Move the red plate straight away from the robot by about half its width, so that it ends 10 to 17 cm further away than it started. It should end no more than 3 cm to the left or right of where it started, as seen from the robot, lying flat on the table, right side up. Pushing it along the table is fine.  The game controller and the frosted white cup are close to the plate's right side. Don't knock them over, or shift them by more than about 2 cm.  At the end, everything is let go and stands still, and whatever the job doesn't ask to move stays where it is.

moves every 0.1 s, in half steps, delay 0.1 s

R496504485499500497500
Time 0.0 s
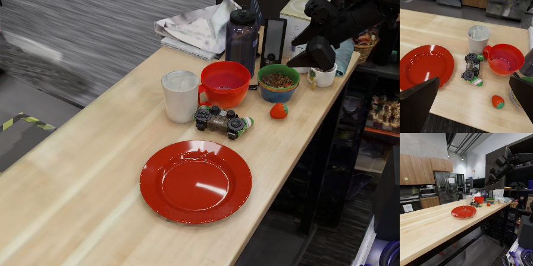C542 R551631461426564520527501596086

R494510471
R489518447499500493500
R485528432497502488500
R482542415496502485500
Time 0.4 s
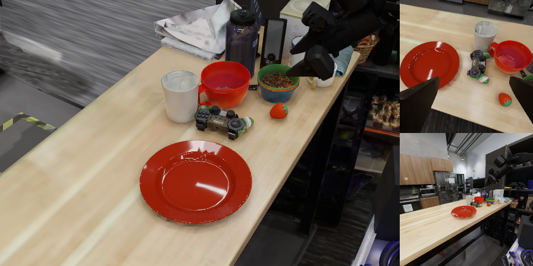C542 R549634453429568519526500597086

R478550409496502485500
R477562410496500485500
R477570415496502485500
R479580425496502485500
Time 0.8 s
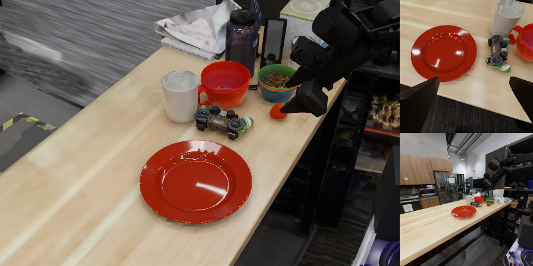C542 R545645435437576518527500596086

R479584426496502485500
R480590438496502485500
R480594443496502485500
R485590456496502485500
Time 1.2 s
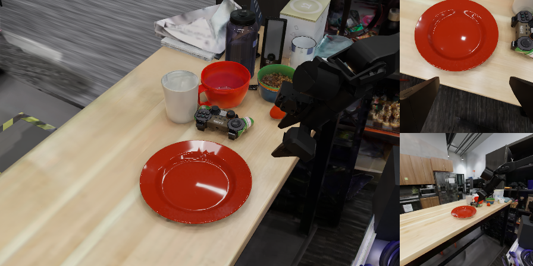C542 R541663421446582517528499596086

R487582466495500487500
R489566475498500490500
R493554481497500492500
R494536489
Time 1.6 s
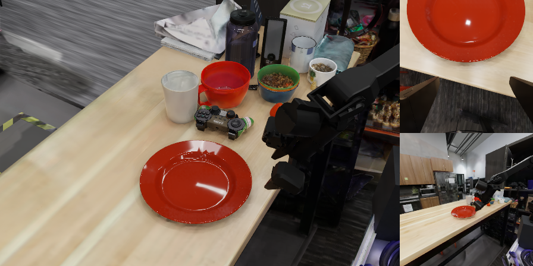C542 R539678415453587515528498596086

R496524494
R497510497
hold
hold
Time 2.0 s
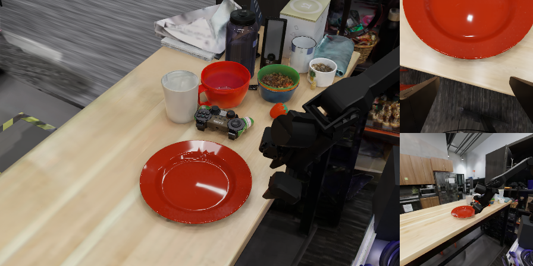C542 R538682413455588514528499596086

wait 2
R496514500501500498500
R492530503
R485546504
R480554504
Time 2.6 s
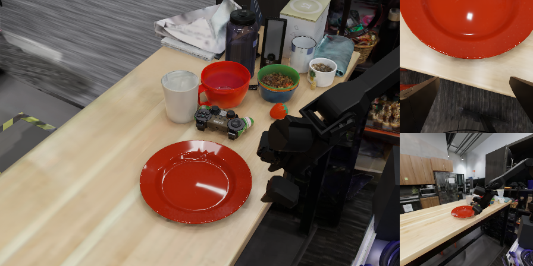C542 R537686413455588515528498596086

R473542507
R463524509
R459510512
R460502510
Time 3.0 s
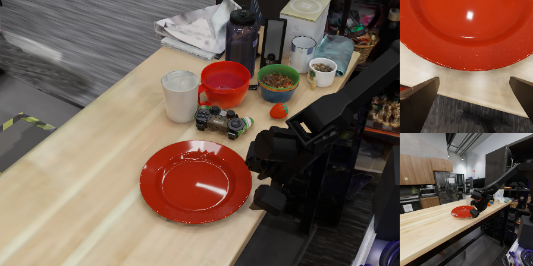C542 R531694415456588515529498596086

R457498511
R452498513
R444498516
R437498517
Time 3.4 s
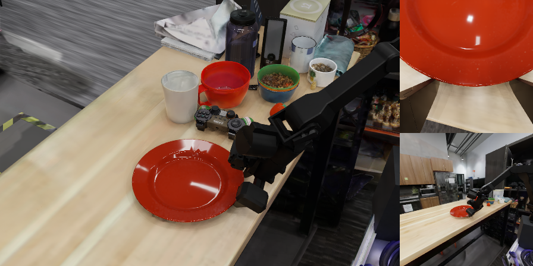C542 R522694418456588515529499596086

R432496519
R434496520
R434498518
R434498518
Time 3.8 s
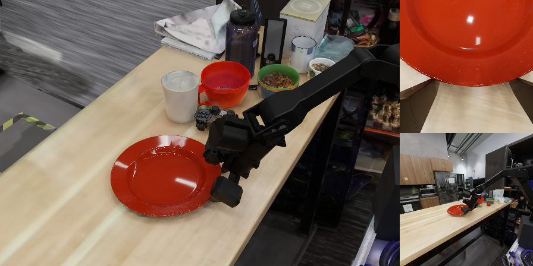C542 R509694421456588514529499596086

R442498516
R450496514
R462498511
R473500507
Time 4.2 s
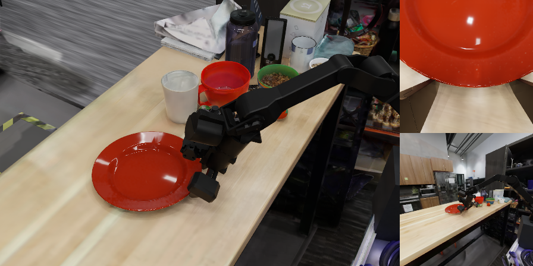C542 R499694425456589514529499596086

R487500505
R496500500
hold
hold
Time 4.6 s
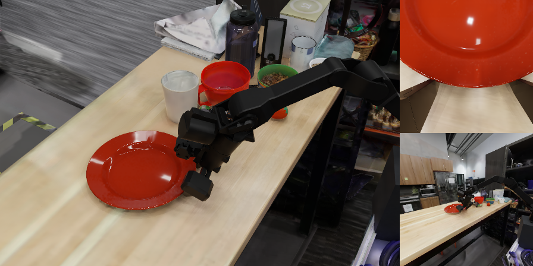C542 R496695425456589514529499596086

hold
R517494497
R533486491
R550460486
R560436483
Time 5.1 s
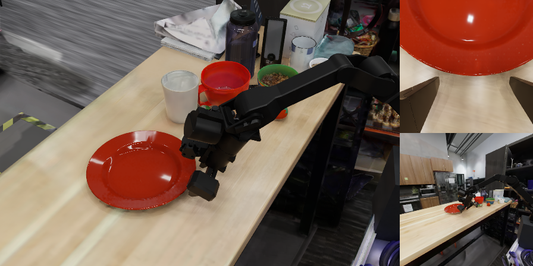C542 R500692424456589514528499596086

R550424487
R537424491
R522442495
R512458497
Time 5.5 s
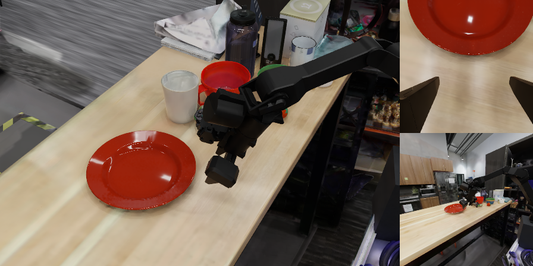C542 R509678421456589514528499596086

R504478500
R502492501
hold
hold
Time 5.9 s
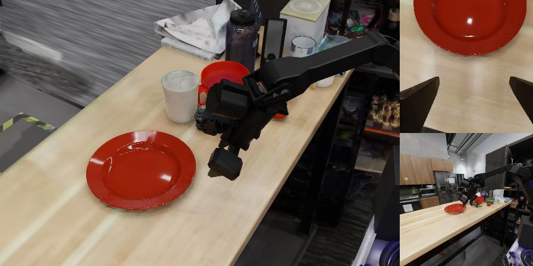C542 R510674421456589514528499596086

hold
hold
hold
hold
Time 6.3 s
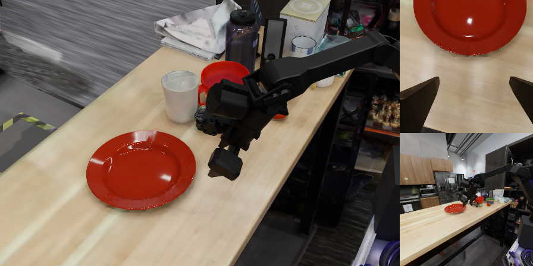C542 R510674421456589514528499596086

hold
hold
hold
hold
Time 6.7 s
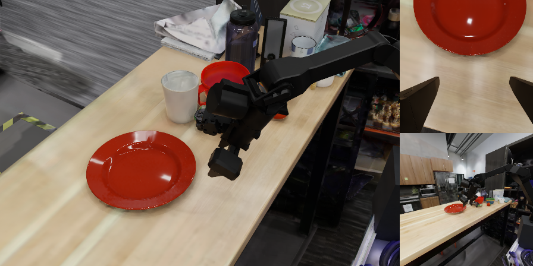C542 R510674421456589514528499596086

hold
hold
hold
hold
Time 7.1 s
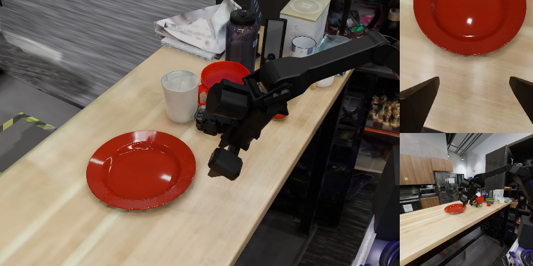C542 R510674421456589514528499596086

done
